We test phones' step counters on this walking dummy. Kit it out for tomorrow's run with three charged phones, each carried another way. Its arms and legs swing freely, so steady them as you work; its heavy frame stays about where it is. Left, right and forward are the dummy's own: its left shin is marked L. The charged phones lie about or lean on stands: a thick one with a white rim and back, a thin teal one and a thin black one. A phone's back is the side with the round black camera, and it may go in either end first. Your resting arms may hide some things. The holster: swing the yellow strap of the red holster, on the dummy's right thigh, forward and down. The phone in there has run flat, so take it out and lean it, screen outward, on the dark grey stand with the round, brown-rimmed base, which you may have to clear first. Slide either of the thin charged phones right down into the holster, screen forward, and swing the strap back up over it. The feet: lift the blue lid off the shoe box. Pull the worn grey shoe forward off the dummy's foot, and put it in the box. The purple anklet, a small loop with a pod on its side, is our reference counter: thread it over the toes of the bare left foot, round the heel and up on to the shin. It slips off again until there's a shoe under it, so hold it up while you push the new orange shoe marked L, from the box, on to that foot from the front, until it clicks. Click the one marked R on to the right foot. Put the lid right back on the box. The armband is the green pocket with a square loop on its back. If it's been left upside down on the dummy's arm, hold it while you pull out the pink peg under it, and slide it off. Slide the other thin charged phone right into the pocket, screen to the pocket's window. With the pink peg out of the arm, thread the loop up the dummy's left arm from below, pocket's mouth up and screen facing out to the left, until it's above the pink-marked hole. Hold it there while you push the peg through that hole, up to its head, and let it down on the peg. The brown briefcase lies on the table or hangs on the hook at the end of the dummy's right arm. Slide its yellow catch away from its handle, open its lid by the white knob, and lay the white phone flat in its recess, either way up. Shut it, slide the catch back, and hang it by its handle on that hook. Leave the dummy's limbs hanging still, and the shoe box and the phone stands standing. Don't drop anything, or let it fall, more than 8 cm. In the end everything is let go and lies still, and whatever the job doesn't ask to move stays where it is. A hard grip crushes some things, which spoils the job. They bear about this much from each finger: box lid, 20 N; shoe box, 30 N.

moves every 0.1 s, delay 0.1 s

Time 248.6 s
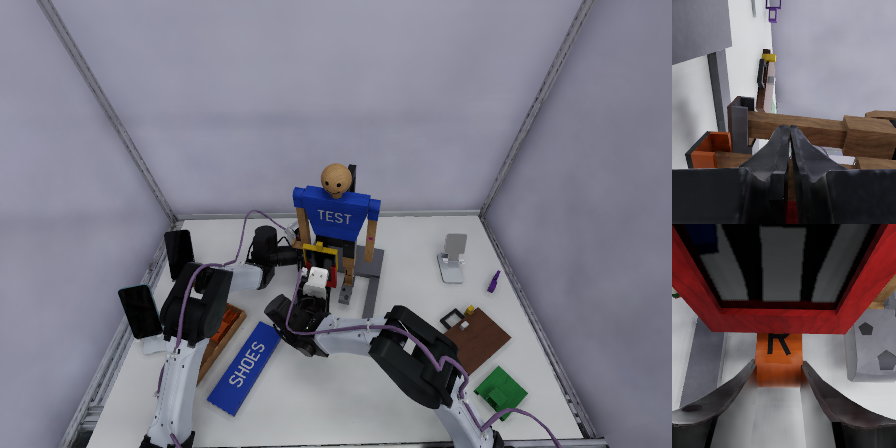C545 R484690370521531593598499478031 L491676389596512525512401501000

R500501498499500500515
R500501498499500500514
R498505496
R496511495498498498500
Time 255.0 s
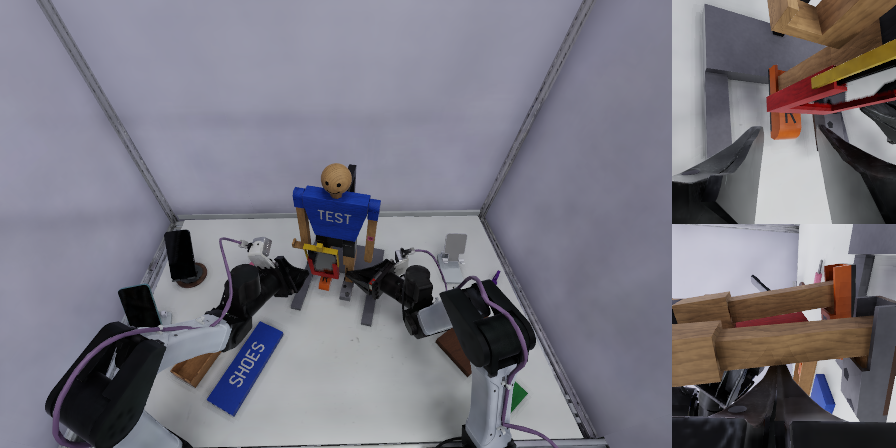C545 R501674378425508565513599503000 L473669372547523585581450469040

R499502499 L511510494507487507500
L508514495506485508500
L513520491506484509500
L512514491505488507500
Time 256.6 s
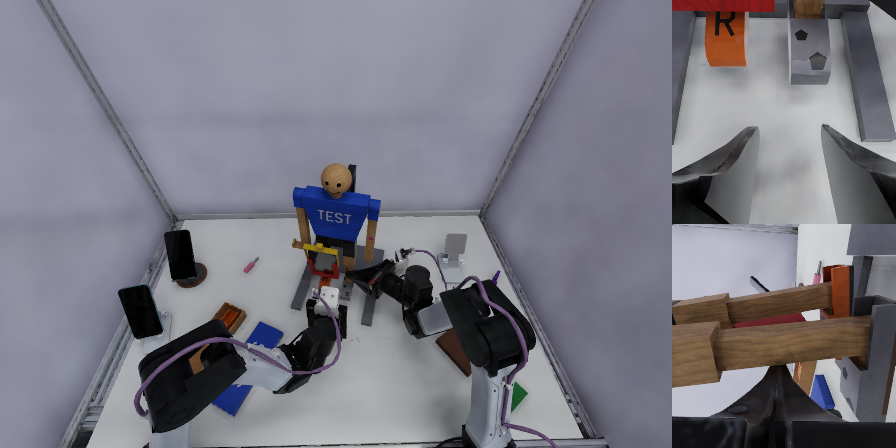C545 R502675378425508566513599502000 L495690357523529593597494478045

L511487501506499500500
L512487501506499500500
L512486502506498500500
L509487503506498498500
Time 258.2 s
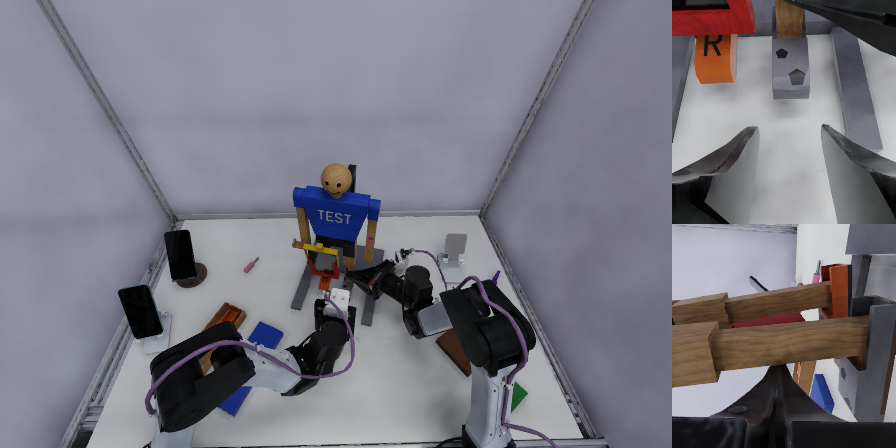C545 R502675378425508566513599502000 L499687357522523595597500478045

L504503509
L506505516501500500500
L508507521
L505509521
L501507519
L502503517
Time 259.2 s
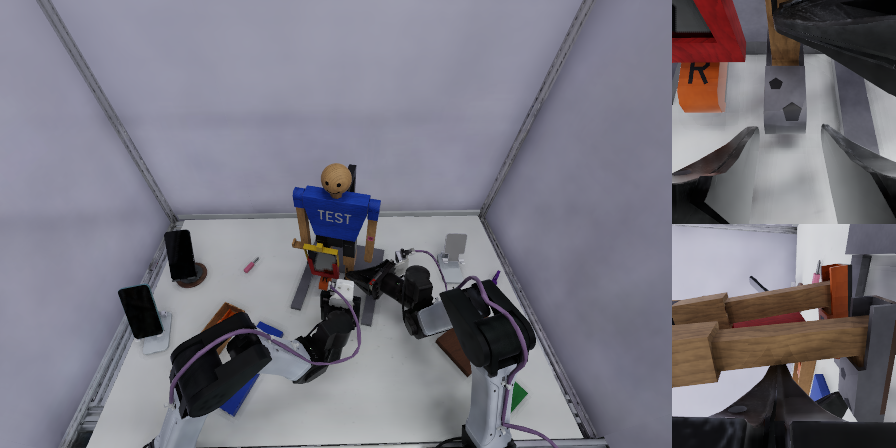C545 R502675378425508566513599502000 L502689365520521596598499480045

L501505512
L501504511
L501503508
L500503506
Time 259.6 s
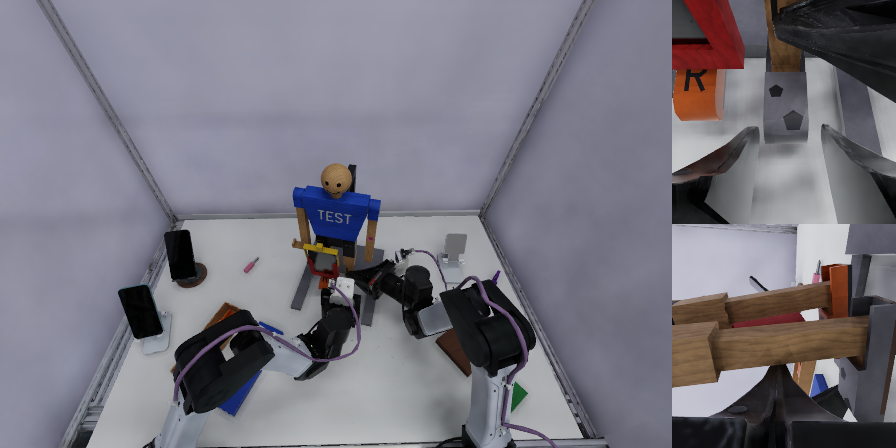C545 R502675378425508566513599502000 L502690367521521596598498479045

L500503504
L499503504
L499503504
L499503504
L499503504
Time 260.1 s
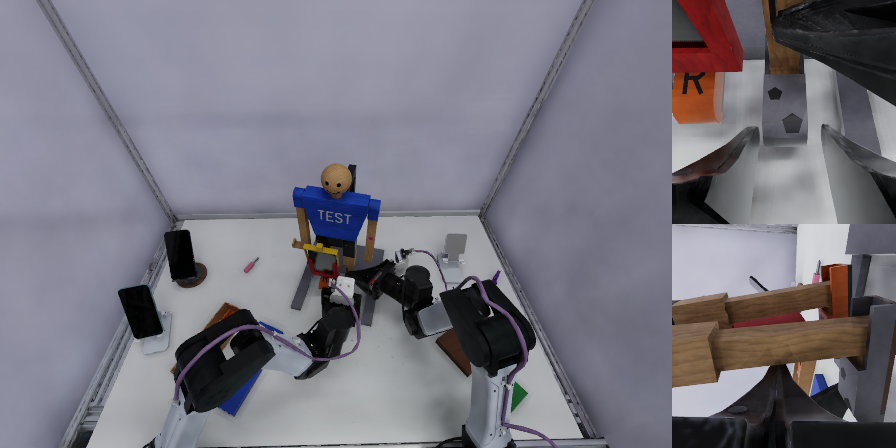C545 R502675378425508566513599502000 L502690368521521595598499478045

L500502502
hold
hold
L501499500500500500460
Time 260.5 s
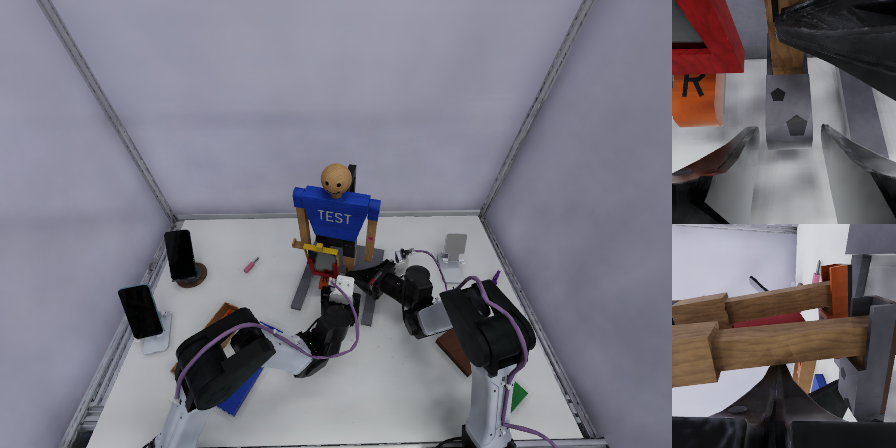C545 R502675378425508566513599502000 L502691369522522595597500477045

L500499500500500500460
L500499500500500500469
L500499500500499500471
L500499500500499500471
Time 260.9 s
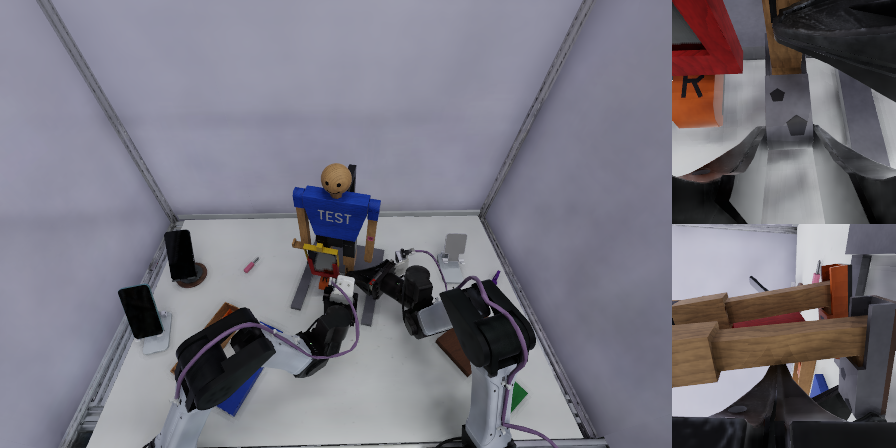C545 R502675378425508565513599502000 L502691368522522595597500477031

L500499500500500500471
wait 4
L499500496
L498501493
L497501489
L497502486
L494503482
L492504477
L491505471
R501499502 L490506467
R502498505 L489507463497500502490
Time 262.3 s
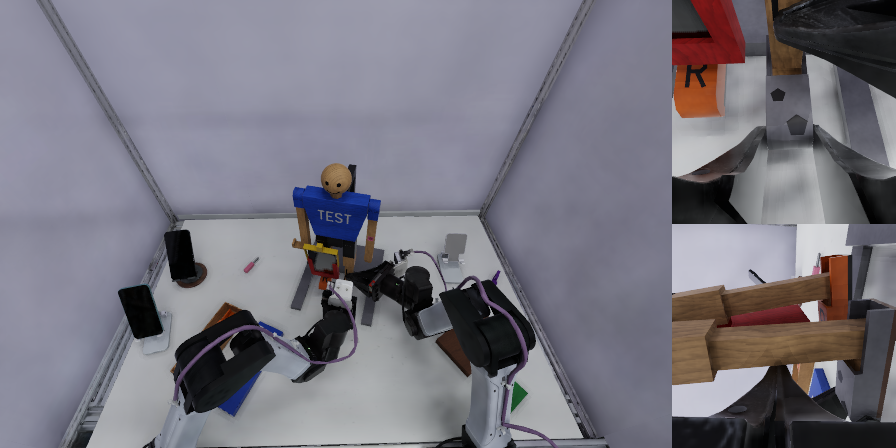C545 R501676376423509563513599502000 L501690366523520595597499477031

R503497507501503500500 L488509460495500502490
R504496508501503500500 L488509459492500503490
R502496505 L488507463491500503490
R501496503 L489504468492500502490
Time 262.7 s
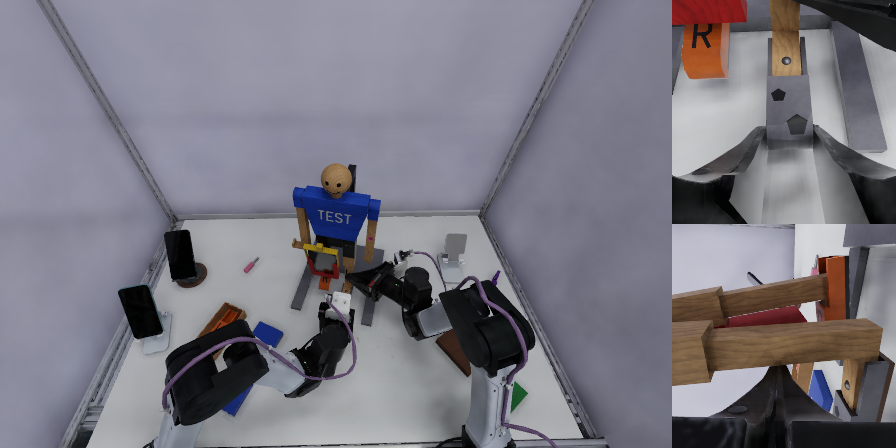C545 R501676376424509565513599501000 L499691357522523595597500478031

R500496502 L491502476494500501490
R500496501 L493503478494500501490
R500497500 L493504479494500501490
R500498499 L492503478495501501490
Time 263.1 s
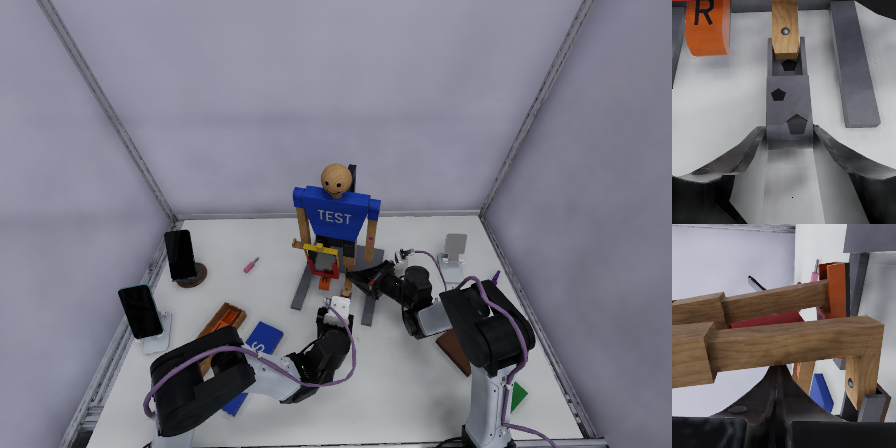C545 R501675378425509566513599501000 L498691352521528594598500478031

R499499498 L492502479495501501490
R499499498 L492503479495501501490
R499499498 L492503481495500501490
R499500498 L491503482496500501490
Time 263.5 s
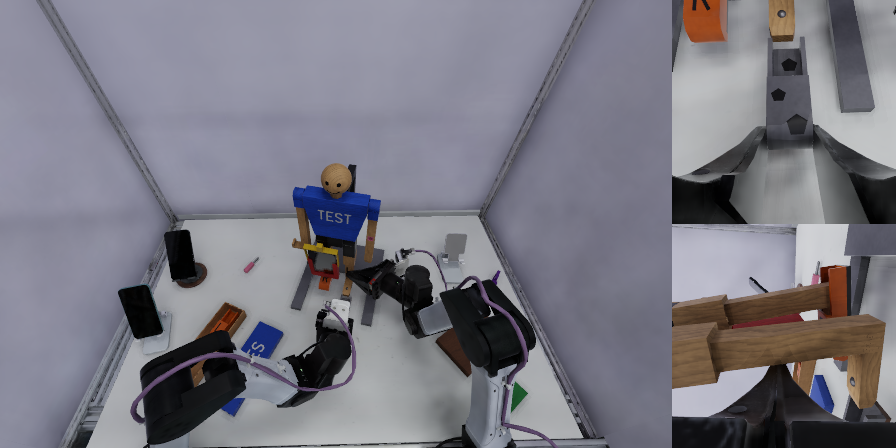C545 R502675378425509566513599502000 L498691348522530593597500477031

R499500498 L490504485497500501490
R499500498 L489505489497499501490
R499500498 L490505491
L491504492
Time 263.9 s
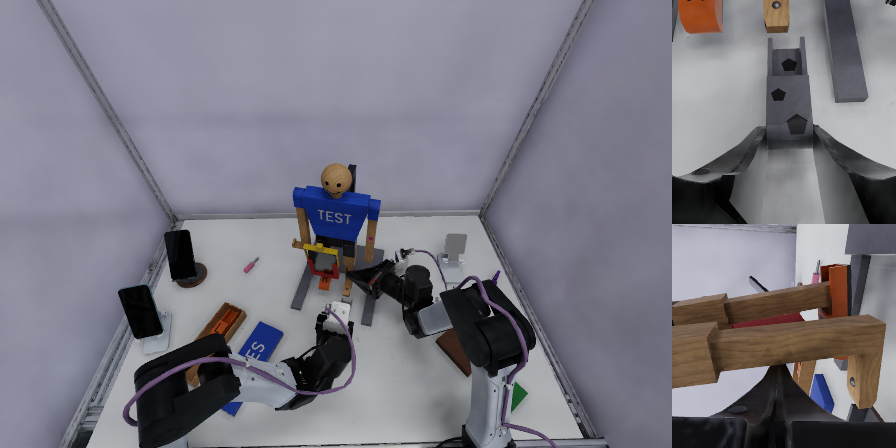C545 R502675378425509565513599502000 L498691346522532592597499476031

L491502492
L492502493
L493501494
L495501496
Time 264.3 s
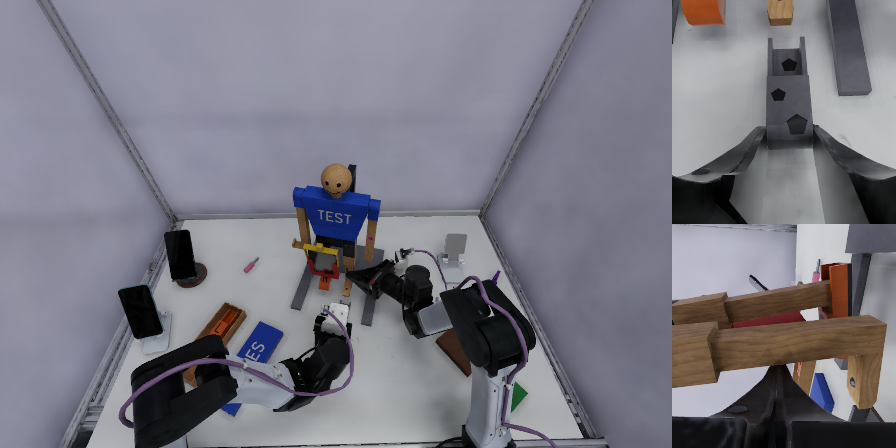C545 R501675378425509565513599502000 L497691345522534592597499477031

L496501498
L497501500
L498500501
L498499501
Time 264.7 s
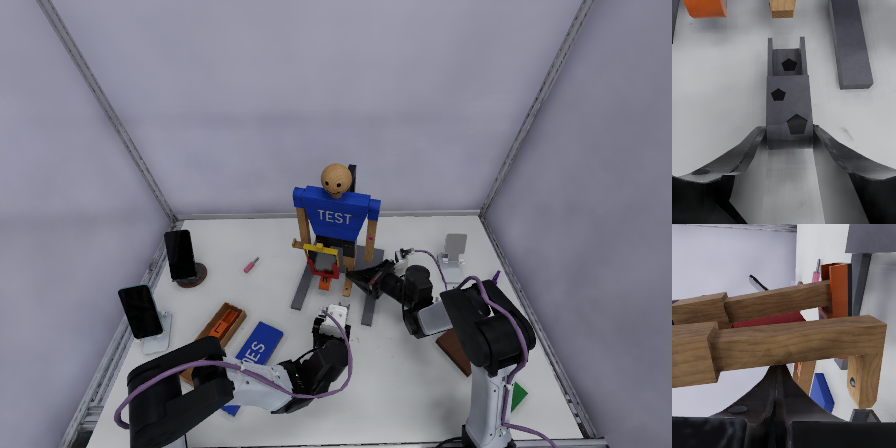C545 R501675378425509565513599502000 L497692344522534591597499477031

hold
hold
hold
hold
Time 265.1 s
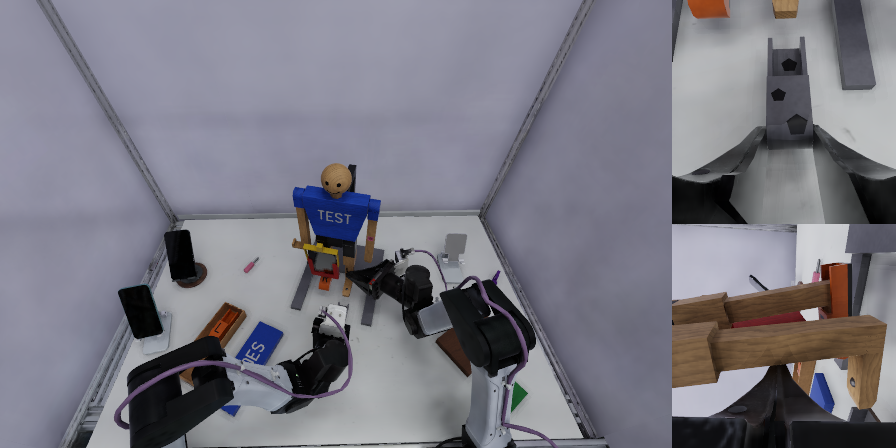C545 R501675378425509565513599502000 L496692344521534592597499477031

hold
R498500494499500500500 L499486500
R497501488497500501500 L498473500
R499501484496500501500 L484472497500501501490
R501500482495501501500 L471478495499502501490
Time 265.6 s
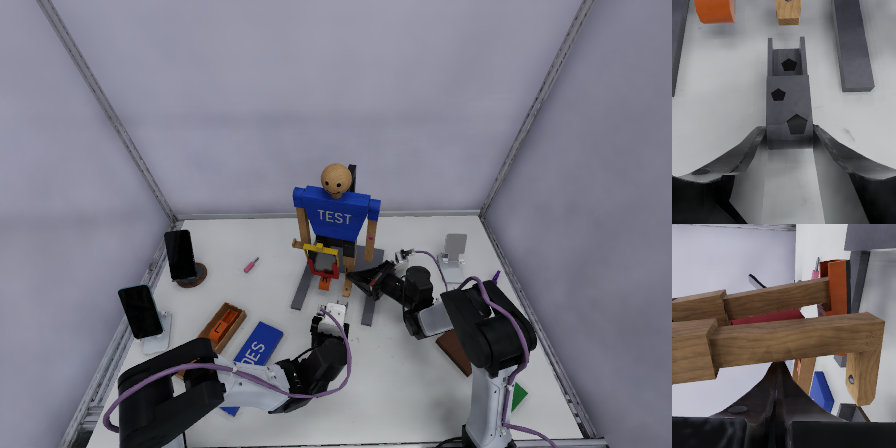C545 R502675376424509565513599501000 L495687344522534592597499478031

R501499485496501501500 L467493493498503503490
R509499483497501501536 L460506493496504506490
R518500481497501500536 L460509494495505506490
R525502478497501499529 L459508492495506506490
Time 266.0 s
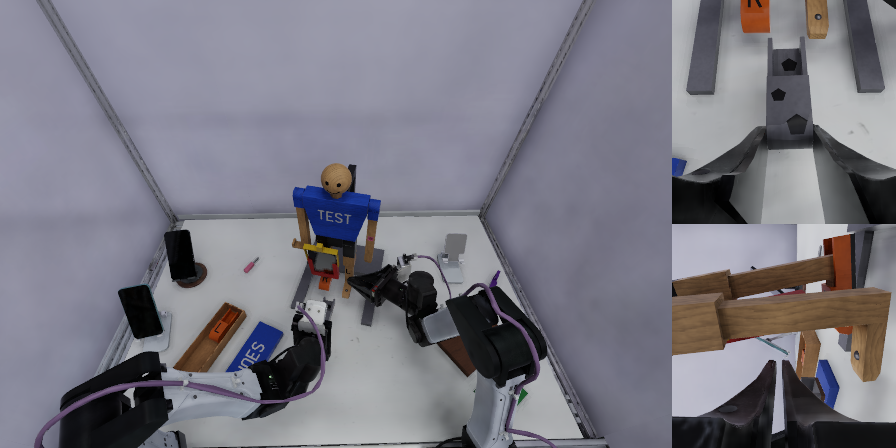C545 R503674371424510564512599498020 L485681341522533592597497478031

R531500485498503495500 L459505492496507505490
R533500492499505490500 L461504491496508504490
R533505496498505485500 L461506490495508505490
R533512496496505482500 L461507489495508506490
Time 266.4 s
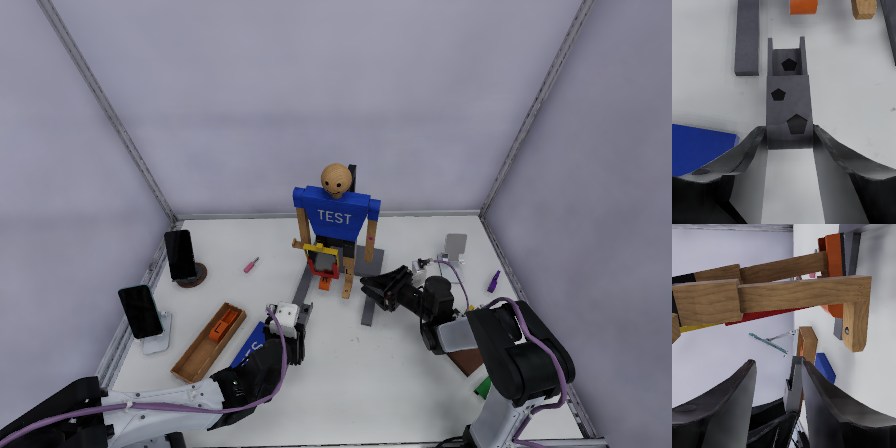C545 R512671368428512568515599499035 L470680338523535591597497477031

R534520496493506481500 L462508488494509506490
R535525496491506480500 L461511487494509507490
R524525496492504485500 L475513490494509507490
R525522497492505484500 L476515488493509507490
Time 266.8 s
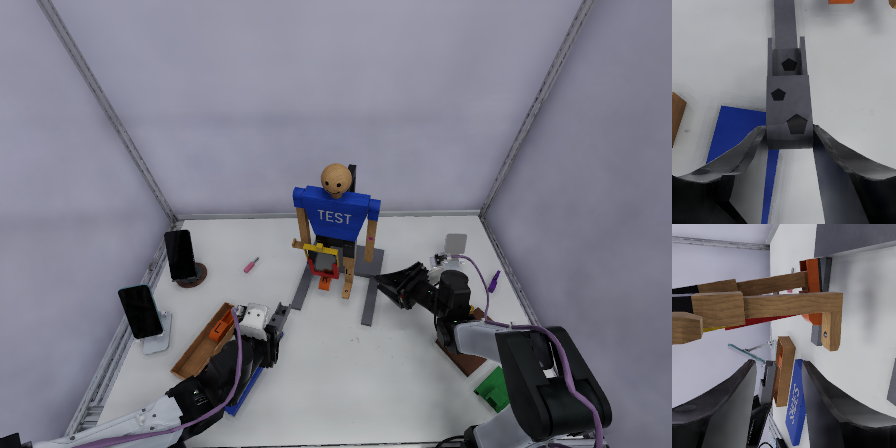C545 R522670368435522573529596497035 L455678336523535591597497476031

R527519499493505483500 L474516487492510507490
R534515501494507481500 L464515486492510507490
R528508503497506485500 L475511488494509506490
R528509503497506485500 L478514486492511506490
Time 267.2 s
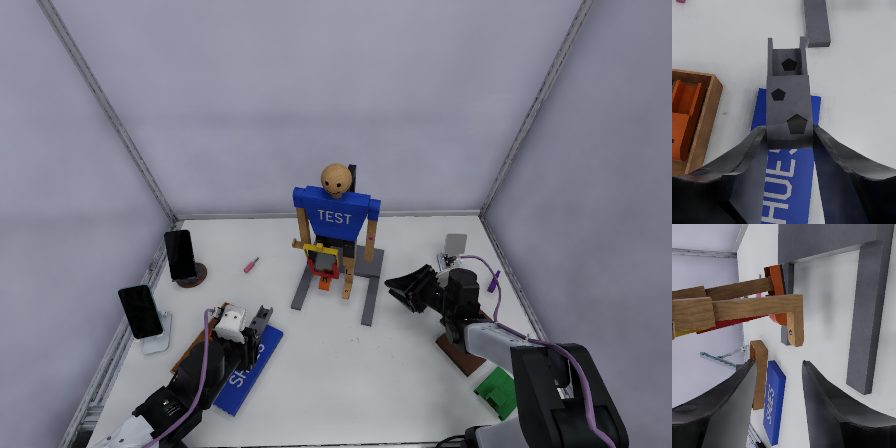C545 R530673367442533575541591492035 L443677334523536590597498476031

R530512502496506484500 L478517484491513506490
R536512502495507482500 L467519483489512506490
R539509504496508480500 L464513482491512505490
R539509503496507480500 L472512480491517504490
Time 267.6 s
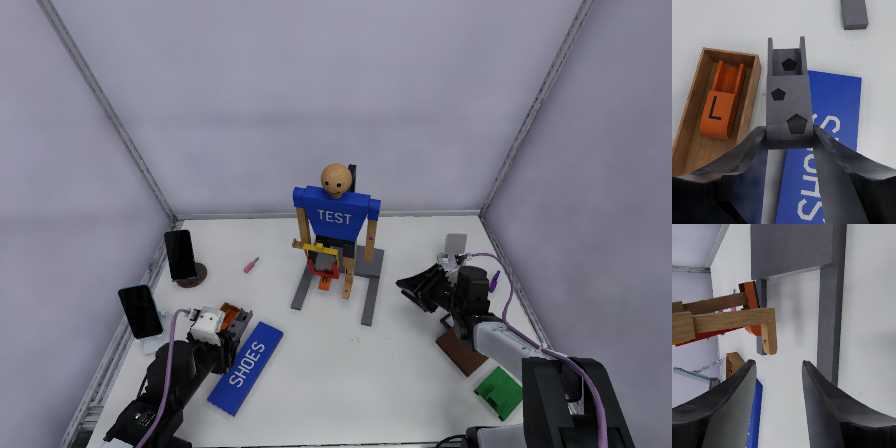C545 R539675368452541577552585488035 L430678331520540590597501478031

R539511502496507480500 L476511479491519503490
R540514501495507480500 L479503481493520501490
R540514500495508480500 L481492484497522500490
R540512501495508479500 L482487487499522499490
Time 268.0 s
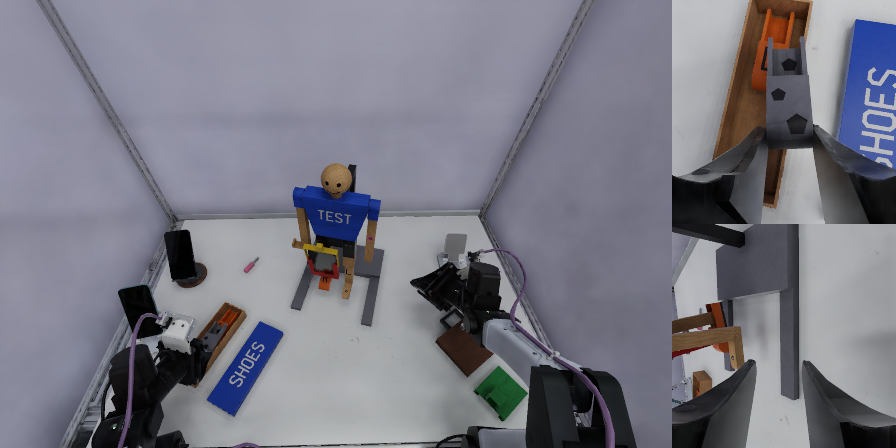C545 R549676369465549580564575482035 L414683326518550585598502478031

R529508501497506484500 L495488491501521498490
R535508502497506482500 L495488493503521498490
R541510502496508480500 L492487493505520498490
R538508502497507482500 L490485496505516498490
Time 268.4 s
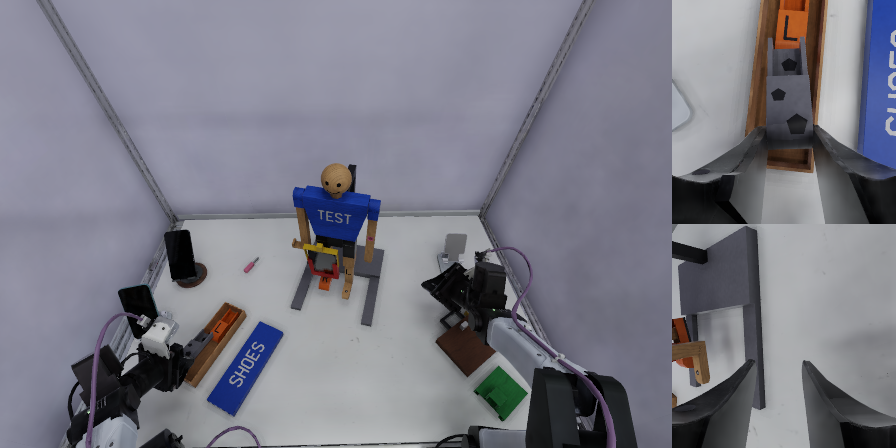C545 R558679369477555581573564477035 L406683321524555580595502470031

R542510503496508480500 L497486499506513497490
R545513502496508478500 L512487502507513497490
R540512502496508481500 L515485503508511496490
R544515502495509480500 L512485505507508495490
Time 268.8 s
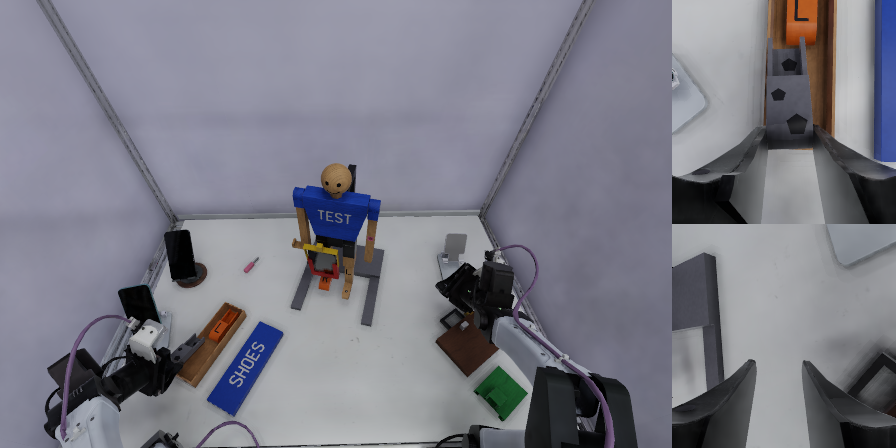C545 R569681370493557582581552471035 L401683319528557577593502465031

R546518503495509479500 L511486505506507494490
R541517504495508481500 L510486505506506493490
R545517505496509479500 L509487505505505494490
R548516505497509478500 L508490504504504494490
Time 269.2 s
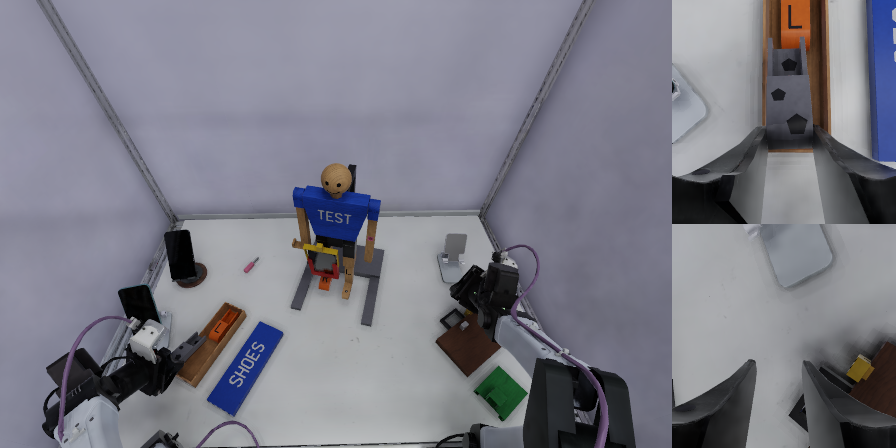C545 R580684370508560580585537464035 L402681320531555578592504461031

R543514505497508480500 L506494502503502495490
R543516503497509481500 L504497501502501497490
R538516502497508482500 L502498501
R536516502497507483500
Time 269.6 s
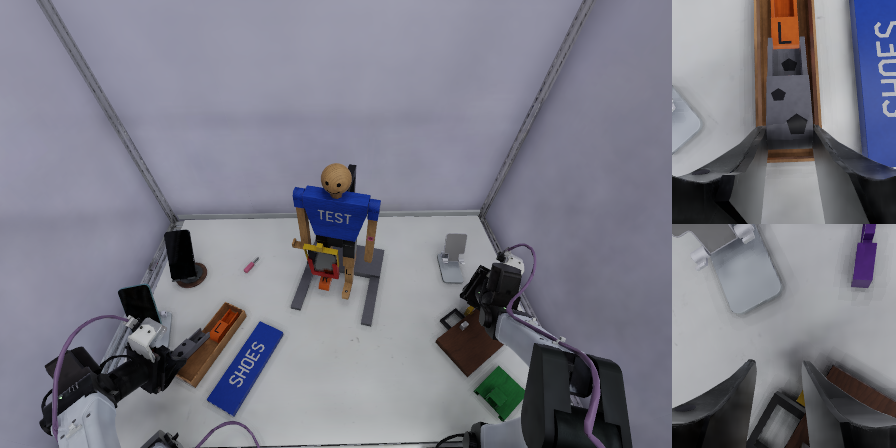C545 R591687372523557579588523458035 L404679321536551578591500458031

R533517499496507485500
R524515497496505489500
R521514497496505490500
R519514497496505491500
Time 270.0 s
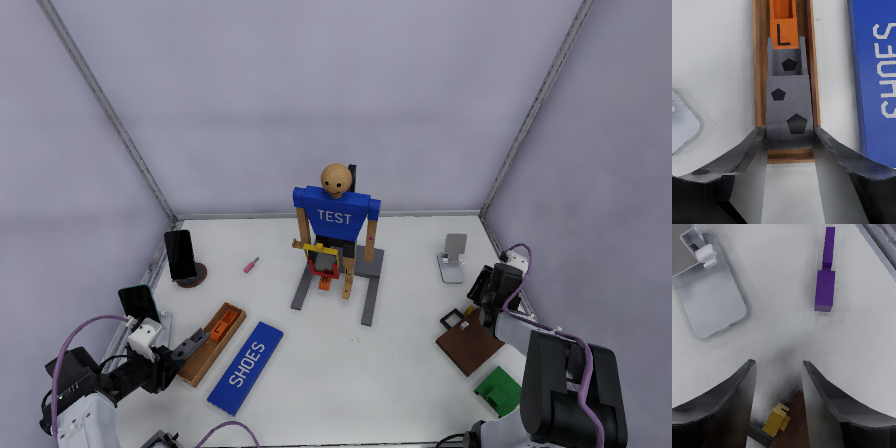C545 R598688373533554578588513454035 L404679321536551578591500458031

R518516496496505492500
R518517495495505493500
R517517495495504493500
R517517495495504493500 L499502500
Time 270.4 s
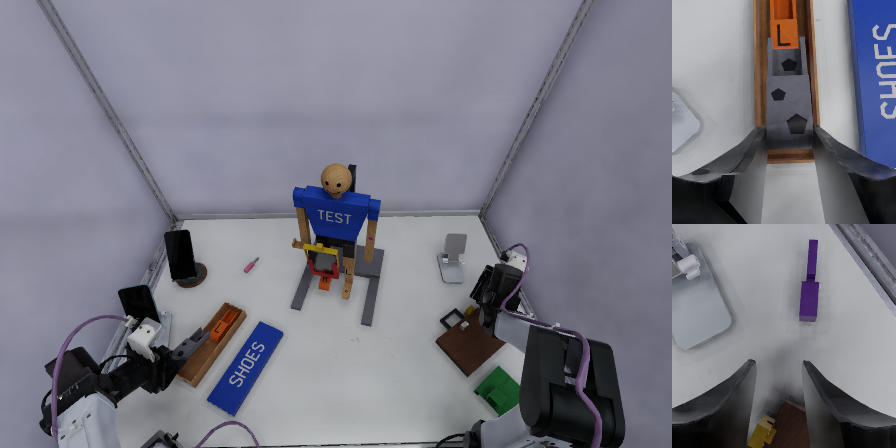C545 R602688374538552577587507452035 L404679321536551579591500459031

R516517495496504494500 L499502500
R513515495496504495500 L499502500
R510514495496503496500 L500502499
R507513495496503497500 L500502499
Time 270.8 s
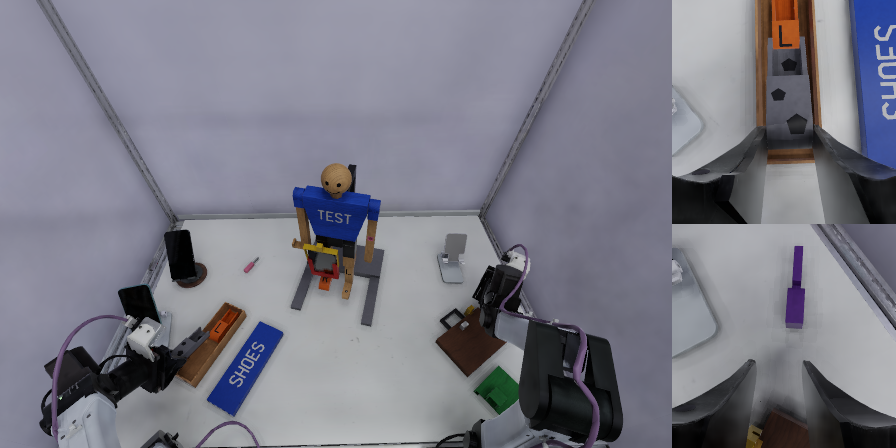C545 R605689374542550576587504450035 L404679321535550579591501459031

R506514495496502498500 L500502499
R506515494495502498500 L500502499
R505515494495502498500 L500502499
R504514494496502499500 L500502499
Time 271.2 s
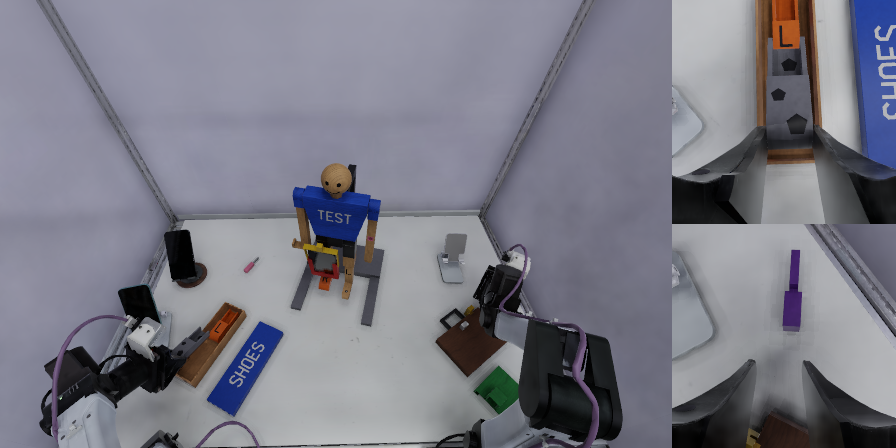C545 R606690374543550576586502450035 L404679321535550579591501459031

R503509495497502499500 L500502499
R502503498 L500502499
R502499500 L500502499
R501498501 L500502499
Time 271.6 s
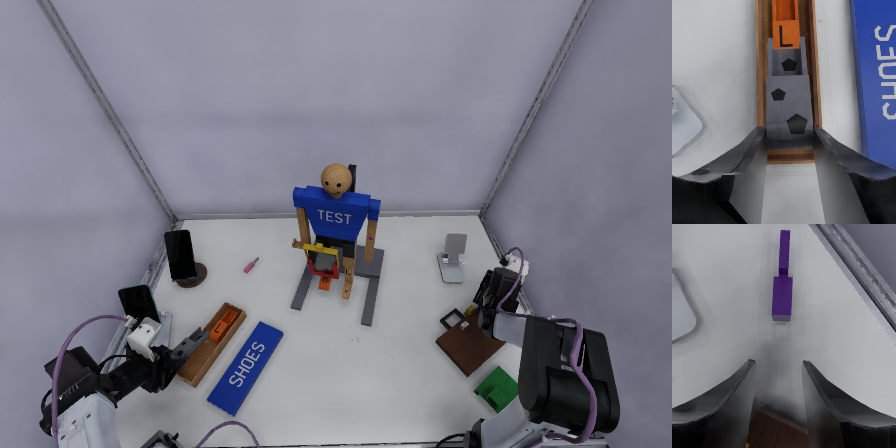C545 R606693372545552573585500448035 L404679321535550579591501459031

L500502499
L500502499
L500514499501500499490
L500523498503500498490
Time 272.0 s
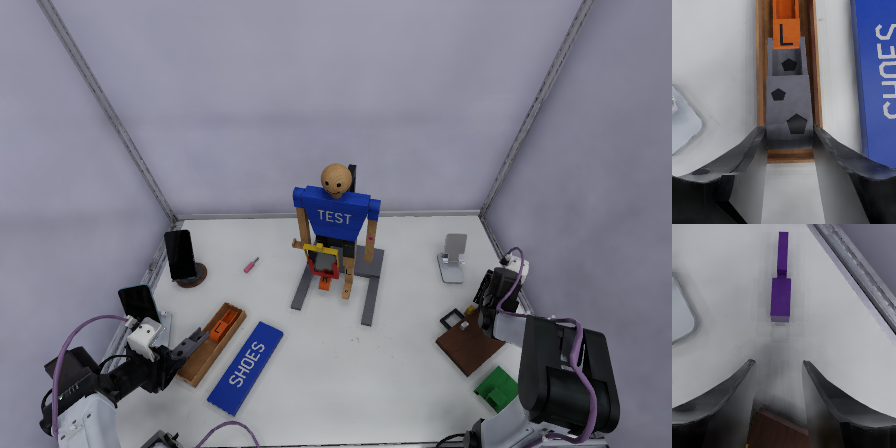C545 R607693372545552573585499448035 L404679321535551579591501459031

L500522499503501498490
L497517502505501500490
L497510506507502501490
L498509506508502501490
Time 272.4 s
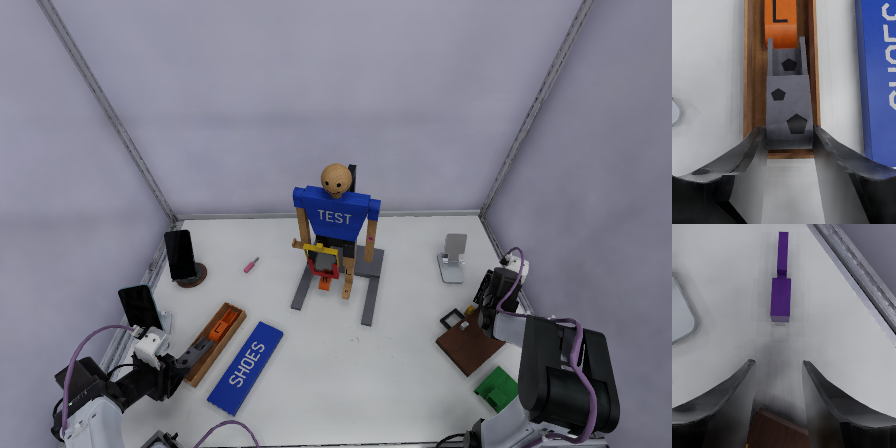C545 R607693372545552573585499448035 L404688319535552578592497460031

L499507506507502501490
L498503507507502501490
L498502507507502501490
L500503506506502500490
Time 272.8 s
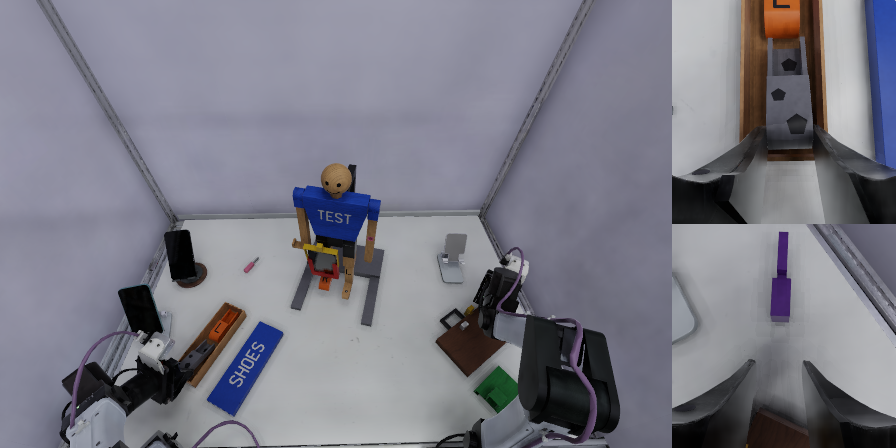C545 R607693372545552573585499448035 L404693319535552578592498460031

L500500505506502500490
L500500505506502499490
L501501504505502499490
L501501504505502499490
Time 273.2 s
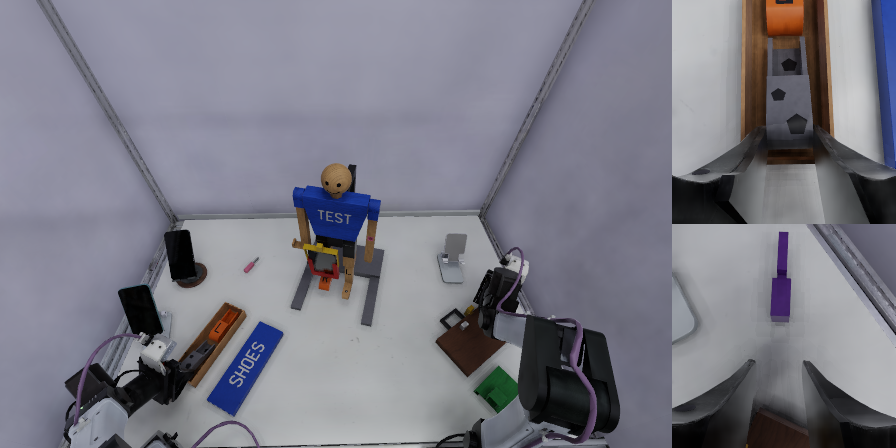C545 R607693372545552573585499448035 L404695319535551579592499460031

L501500503504502499490
L501500501503501499490
hold
hold
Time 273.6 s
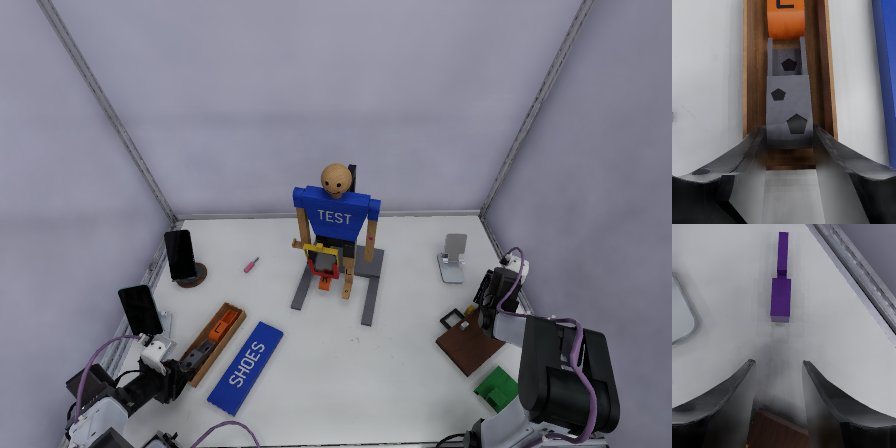C545 R607693372545552573585499448035 L404695320536549580591500459031

hold
hold
L502499500501501499514
L502499500501501499508
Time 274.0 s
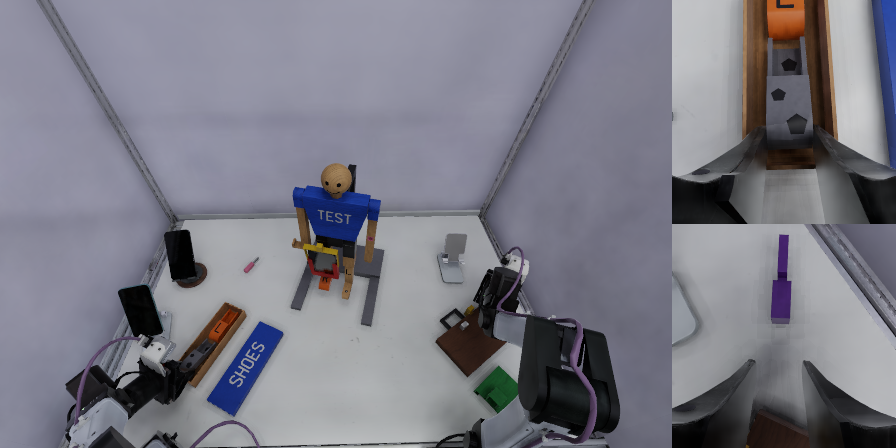C545 R607693372545551573585499448035 L404695320536548580591500459031

L502499500501501500507
L502498500
L501498500
L501498501
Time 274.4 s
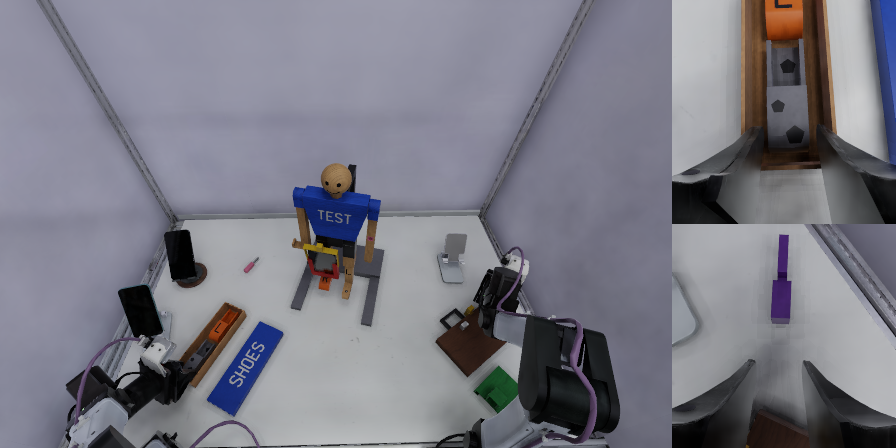C545 R607693372545552573585499448035 L404695320536548580591501458038

hold
hold
hold
hold
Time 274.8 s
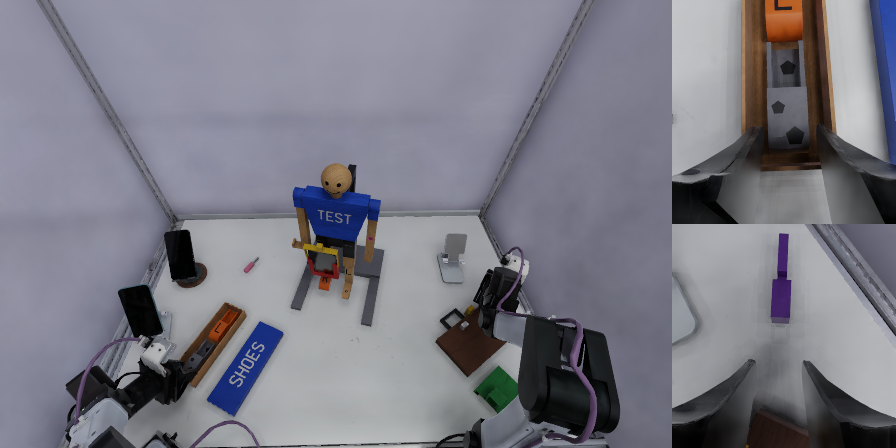C545 R607693372545552573585499448035 L404695320536547580591501458038

hold
hold
R507506510 L500489500
R512511517500501500500 L500480500
R514513521500502500500 L499475500
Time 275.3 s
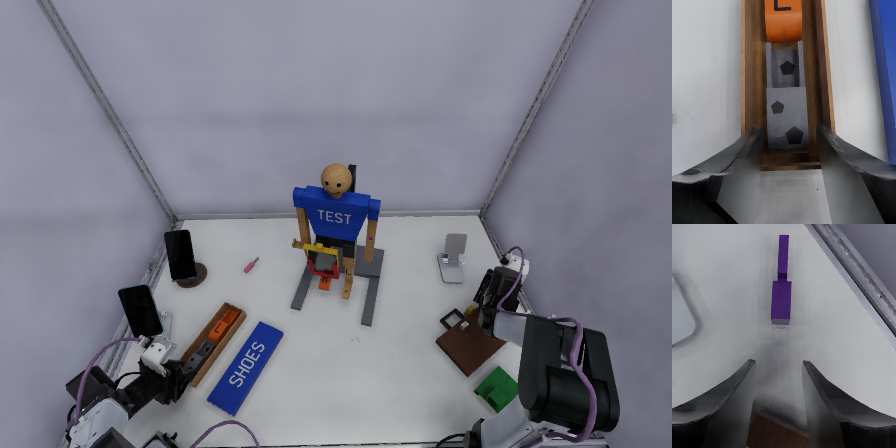C545 R607693373545552573585500448035 L404695320536547580591501458038

R512512519 L498471502
R510505516503501499500 L500475500
R510501516504501499500 L502479499498499497500
R509500514504501499500 L501482499498499497500
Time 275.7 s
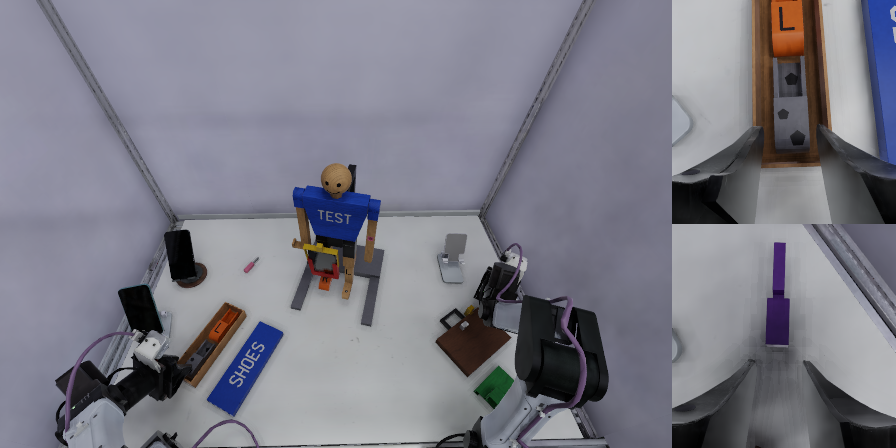C545 R611699378545555570584499446035 L404687320535547581591503458038

R507500513504500499500 L500484500498499498500
R504499509504500499500 L500488500
R504500509503500499500 L499491501
R505500510503500499500 L499493501
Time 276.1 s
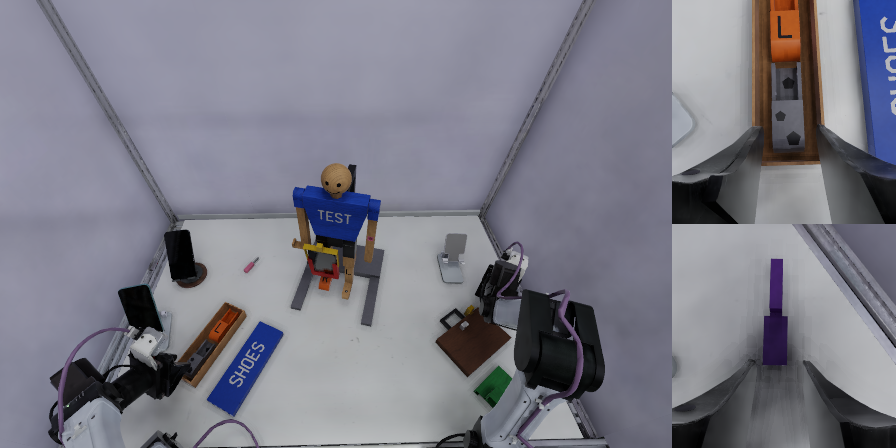C545 R612700380546554571584499446035 L404684320536547581591501459038

R506501511503500499500 L498494501
R506502510503500499500 L497494502
R504500508503500499500 L497494502
R502498506503499499500 L497495502
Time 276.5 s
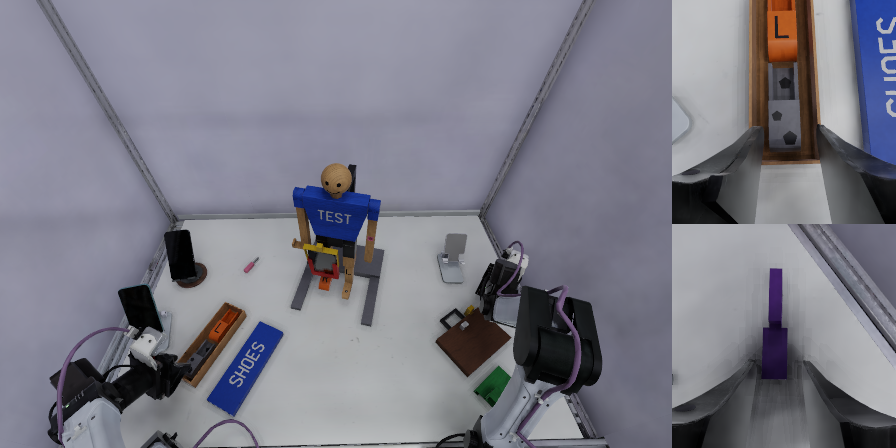C545 R614701382546554570584500446035 L404684320536547581591500459038

R501497505503499498500 L498498501
R501496505503499498500
R502497504503500498500
R501498504
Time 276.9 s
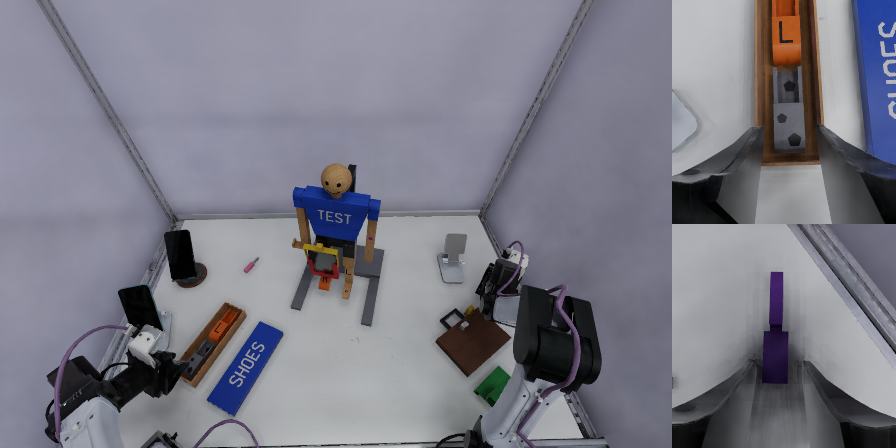C545 R614701383546553571584500446035 L404682320536547581591501459038

R501498503
hold
hold
hold
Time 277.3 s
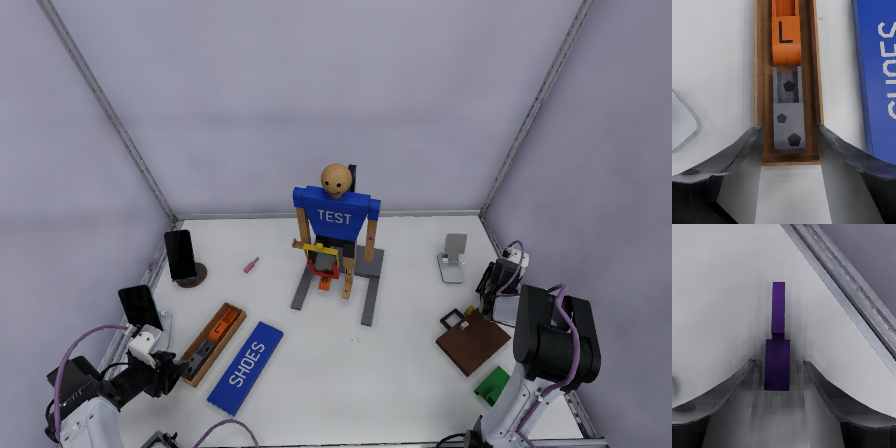C545 R614700384546551572584501446035 L404682320536547581591501459038

R499502498499500500464
R499503498498500500464
R499503498499500500478
R499503498499500500486
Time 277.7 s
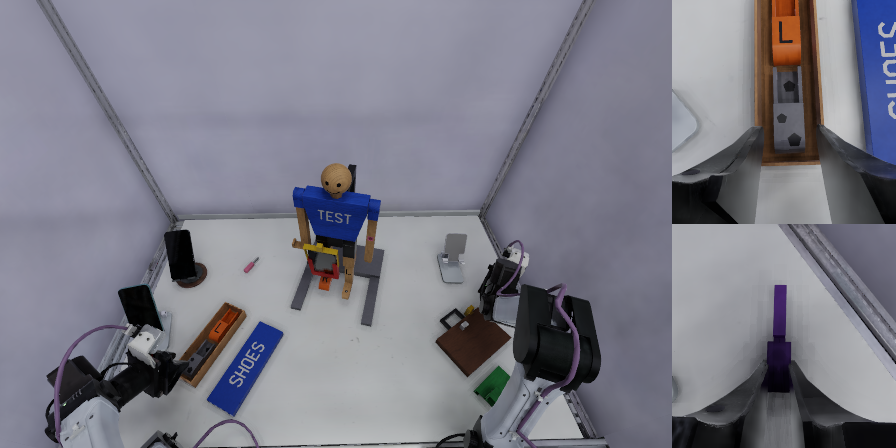C545 R614699384546551573584500446015 L404682320536547581591501459038

R499503498499500500486
R499503498499500500486
R500503498
R500503498
R500503498
R499503498
R499502498
R500502498
R500502498
R500502498
R499502498
R499502498
R500502498
R500502498
R500502498
R499488498 L509498501496497498522
R499473498 L518497502492494496522
